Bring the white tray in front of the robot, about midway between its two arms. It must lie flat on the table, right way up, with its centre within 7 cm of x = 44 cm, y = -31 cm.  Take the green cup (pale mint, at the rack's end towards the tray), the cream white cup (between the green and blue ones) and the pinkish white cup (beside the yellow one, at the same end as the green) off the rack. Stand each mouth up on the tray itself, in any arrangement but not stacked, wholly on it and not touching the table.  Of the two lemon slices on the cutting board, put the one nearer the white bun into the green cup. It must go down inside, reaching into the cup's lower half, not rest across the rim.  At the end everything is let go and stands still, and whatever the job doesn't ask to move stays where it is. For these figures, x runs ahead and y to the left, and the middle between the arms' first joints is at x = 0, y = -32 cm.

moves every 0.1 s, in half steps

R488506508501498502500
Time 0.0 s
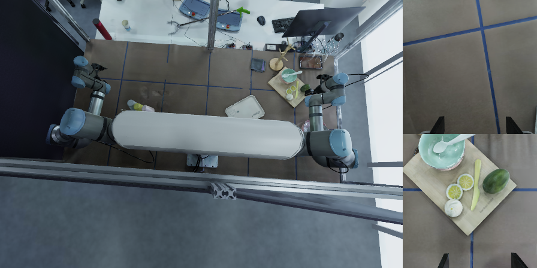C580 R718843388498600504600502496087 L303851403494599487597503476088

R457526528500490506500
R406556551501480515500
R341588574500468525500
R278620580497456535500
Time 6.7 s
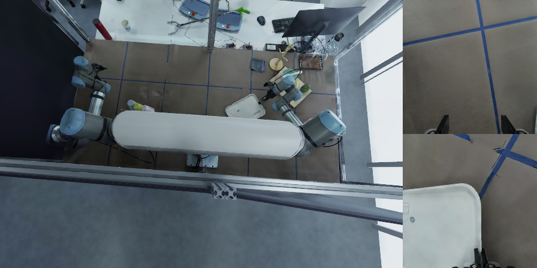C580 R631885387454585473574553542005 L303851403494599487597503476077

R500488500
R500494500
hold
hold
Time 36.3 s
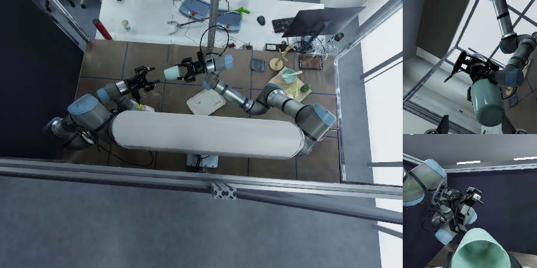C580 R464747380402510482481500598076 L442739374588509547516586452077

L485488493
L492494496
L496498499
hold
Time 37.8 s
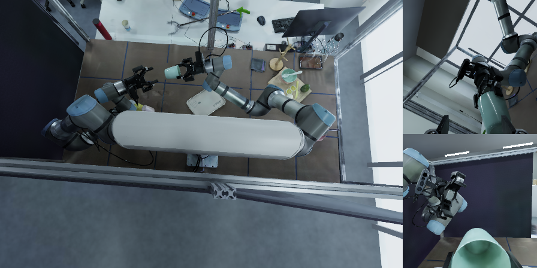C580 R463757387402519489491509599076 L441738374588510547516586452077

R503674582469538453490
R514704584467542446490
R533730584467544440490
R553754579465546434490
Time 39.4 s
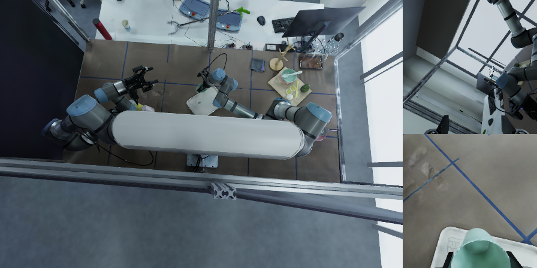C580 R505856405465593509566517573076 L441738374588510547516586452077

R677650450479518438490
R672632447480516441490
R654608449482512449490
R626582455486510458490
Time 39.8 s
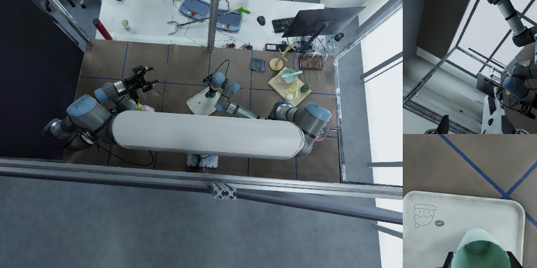C580 R525872400490599503574506567076 L441738374588510547516586452077

R591556464490506470490
R557534476494504481490
R533518485497502491490
R514508491
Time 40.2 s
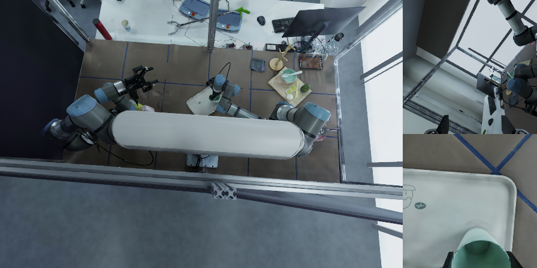C580 R534878397500600500576500565076 L441738374588510547516586452077

R506502494
R501500496
hold
hold
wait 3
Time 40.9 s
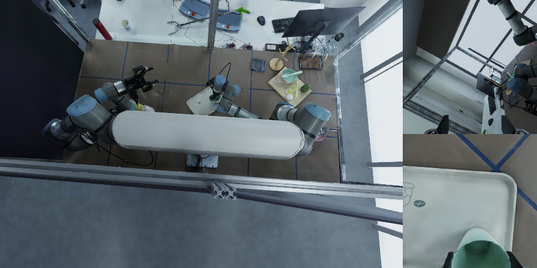C580 R535878396500600499576500565076 L441738374588510547516586452077

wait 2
R500508500
R500518500
R500520500
R501520502
R503514501499500498514
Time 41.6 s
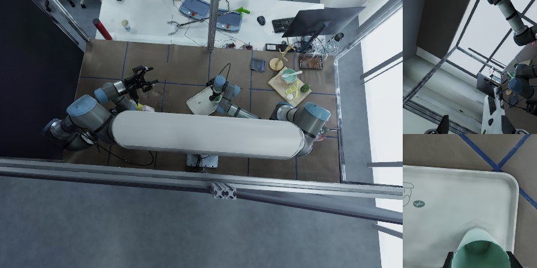C580 R534879396500600500576501565076 L441738374588510547516586452077

R503510501499500498511
R503506501499500498511
R501502502500500500511
R498454501500500500511
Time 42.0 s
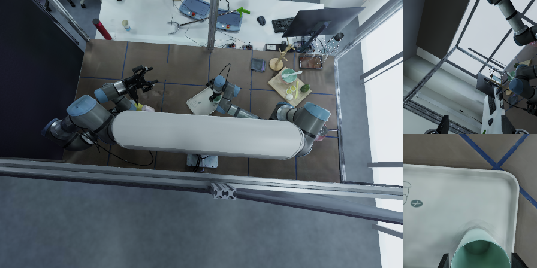C580 R535880396500600499576500565087 L441738374588510547516586452077

R498404501
R498406501
R499420503
R501450502
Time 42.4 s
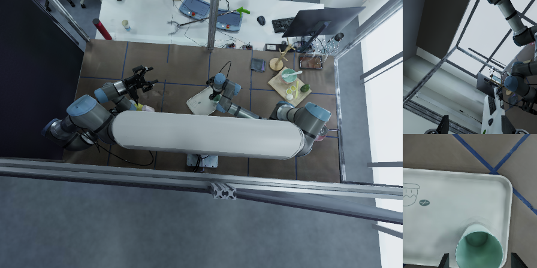C580 R535872396501600499576500565087 L441738374588510547516586452077

R501472502
R501484502
R501490502
R499494503
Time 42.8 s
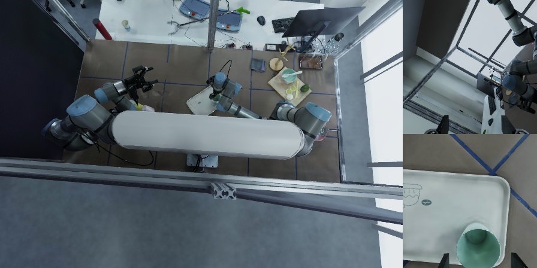C580 R535869396501600499576500565087 L441738374588510547516586452077

hold
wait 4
L503504501498500501500
L504516507492498501500
L507534514484494503500
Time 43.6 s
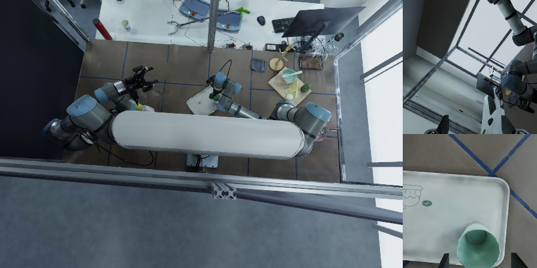C580 R535868396500600499576500565087 L441738374588510547516586451077

L512560523472488505500
L515590533461482509500
L517620538451476512500
L517652538443470518500
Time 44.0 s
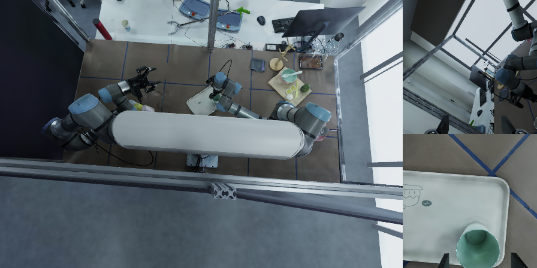C580 R535869396500600499576500565087 L443748378584520551517579441077

L514684533436466524500
L508714523432462530500
L496740506428460537500
L482762485427458546500
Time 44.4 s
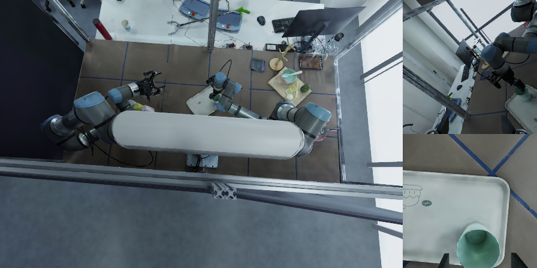C580 R535869396500600499576500565087 L444772381572544554520561423077

L481706481445468538500
L465714461447466543500
L448722442450466551500
L425742418449464562500
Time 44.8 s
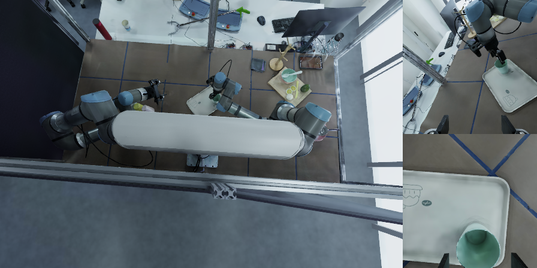C580 R535869396500600499576500565087 L441799378554568549522545414077

L435692429461472552500
L414692411463474559500
L397686396466478567500
L372688379469480576500
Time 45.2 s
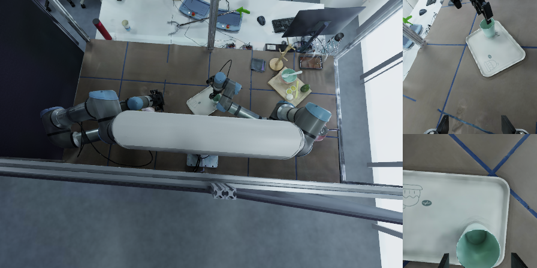C580 R535869396500600499576500565087 L431824367529586541522536409077

L392644402477486563500
L375632395481490568500
L364614392486496570500
L345602388491500577500
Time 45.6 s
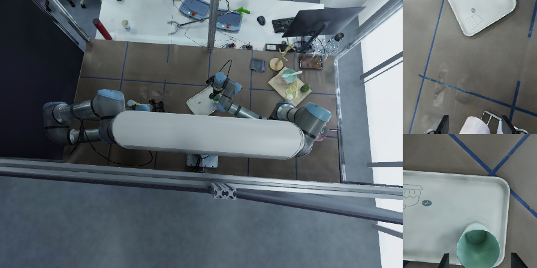C580 R535869396500600499576500565087 L416842354500594533517533407077

L335586390496506580500
L335564400500514580500
L342540415505520576500
L354520432509524571500
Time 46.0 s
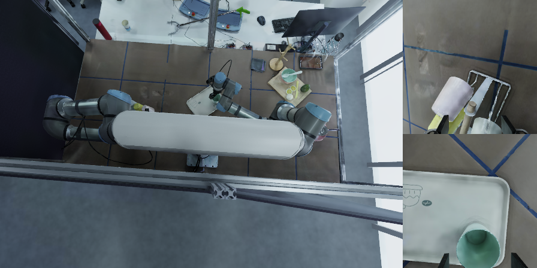C580 R535869396500600499576500565087 L397851341471590533502535406077

L372504447511528562500
L390494462511530556500
L411486474512530547500
L429484484509528537500
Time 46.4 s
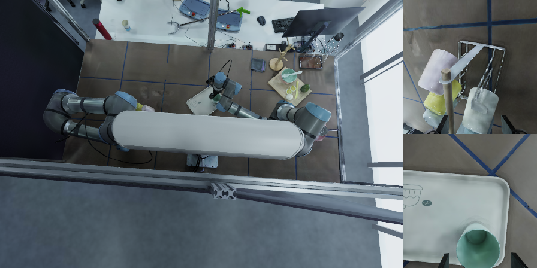C580 R535869396500600499576500565087 L384851336456580540484537408077

L448484490508522529500
L465488495505516520500
L478492497505510513500
L487494498503506508500
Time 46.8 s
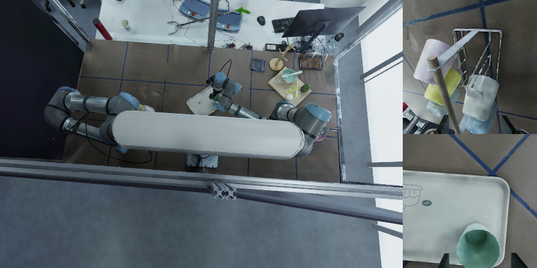C580 R535869396500600499576500565087 L377850335450573547472537412077

L494496500
L496498499
hold
L493502498501504504500
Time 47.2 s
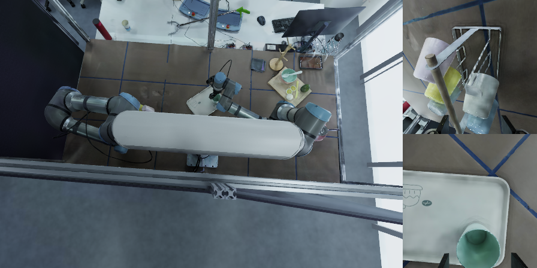C580 R535869396500600499576500565087 L377849335450572548470538412077

L478510497505516513500
L461520497509532526500
L446528495514550540500
L444532496519568549500
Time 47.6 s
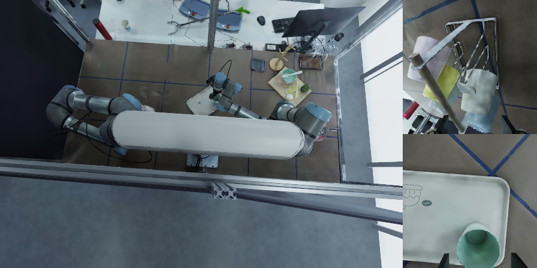C580 R535869396500600499576500565087 L373851335449566556457537417077

L453532497520582552500
L473530495521588548500
L490526491516586541500
L503520490512570530500
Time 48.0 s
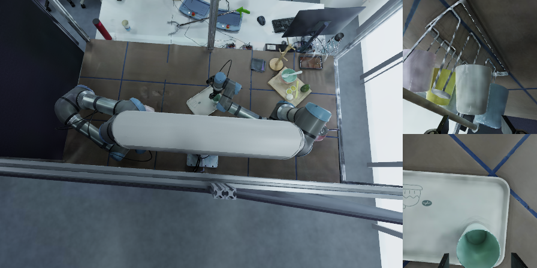C580 R535869396500600499576500565087 L368854334458552574429531438077

L508514491506548519500
L506510494504528511500
L505506496502514506500
L501504497501506502500
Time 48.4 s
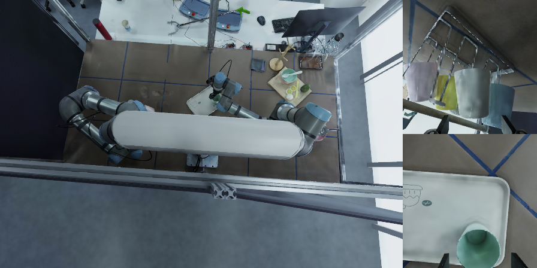C580 R535869396500600499576500565087 L369856334470547583415527454077

L501504497
hold
hold
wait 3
L498502505
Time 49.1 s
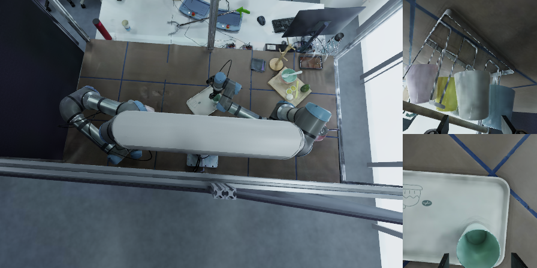C580 R535869396500600499576500565087 L369856333471547583415527455077

L491512516497494499500
L483524529494488496500
L474534547492484494500
L472538560490482491500
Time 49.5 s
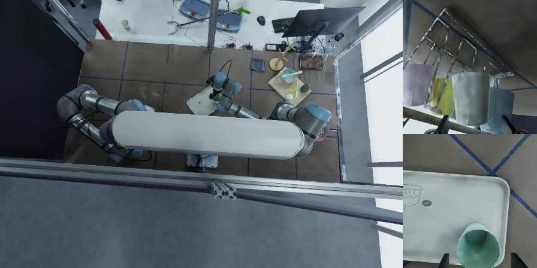C580 R535869396500600499576500565087 L367859336468549581417527450077

L473534564492482490500
L477526556494486489500
L485516541496492493500
L490508527499496496500
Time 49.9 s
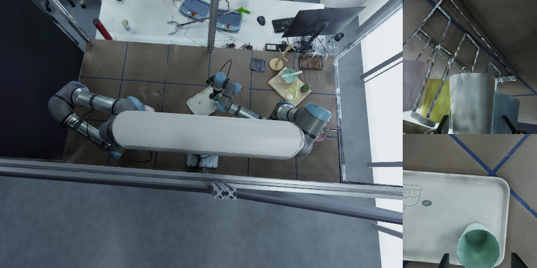C580 R535869396500600499576500565087 L365863342465553577422529444077

L493502515
L494500508
L496498506
L497498503
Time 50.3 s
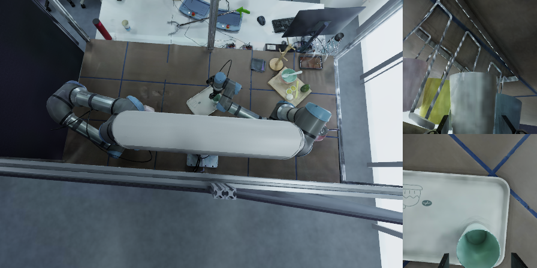C580 R535869396500600499576500565087 L364863343465553577423529444077

L497498503
hold
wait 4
L500500500500500500460
L502500499499500498460
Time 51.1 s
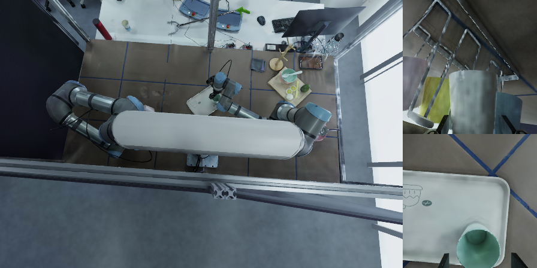C580 R535869396500600499576500565087 L364863344465553577422529444077

L502500499499500498460
hold
L502500499500500500460
L501500497500500500460
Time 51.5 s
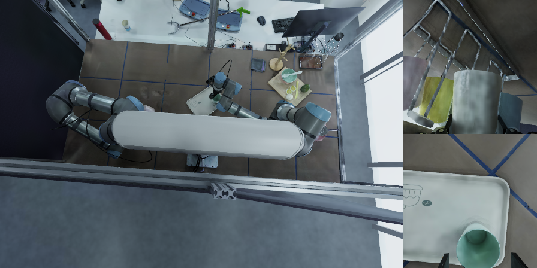C580 R535869396500600499576500565087 L364863344465553577422529444061

L499488498500500500460
L497478497500500500460
L490446495
L484418495
